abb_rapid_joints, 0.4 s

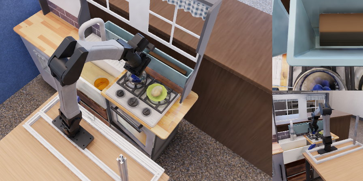R joints -8 100 67 -29 -5 -7, 377 -46 60, 48 1 -88, 0 -100 -1, 39. Camera -163 -485 982, 43 34 -84, 63 -78 0
MoveAbsJ [-8.2,100.0,66.8,-28.8,-4.7,-7.1], vmax, fine, tool0;
g_MoveTo 39.1;

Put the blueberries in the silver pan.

MoveAbsJ [-8.0,100.6,65.4,-26.6,-3.8,-6.8], vmax, fine, tool0;
g_MoveTo 35.4;
